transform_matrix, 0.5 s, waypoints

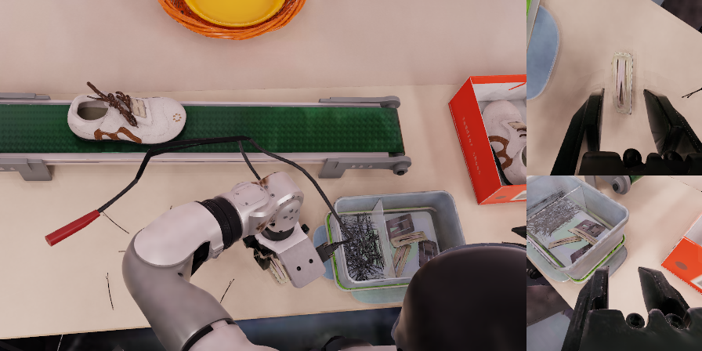R 228 -284 105, 57 58 -58, 71 -71 -2, 26. L 222 68 27, -19 -10 -98, -50 87 1, 32. Camera -3 195 852, 40 -13 -91, -4 -99 12
right matrix: 0.420 0.708 0.568 0.228 0.402 -0.706 0.582 -0.284 0.813 -0.016 -0.581 0.105; gripper: 0.026
left matrix: -0.848 -0.495 -0.191 0.222 -0.486 0.869 -0.098 0.068 0.214 0.010 -0.977 0.027; gripper: 0.032

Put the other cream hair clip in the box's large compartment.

right matrix: 0.421 0.708 0.568 0.228 0.403 -0.706 0.582 -0.284 0.813 -0.016 -0.582 0.104
left matrix: -0.848 -0.495 -0.190 0.216 -0.487 0.869 -0.092 0.067 0.210 0.014 -0.978 0.010; gripper: 0.033
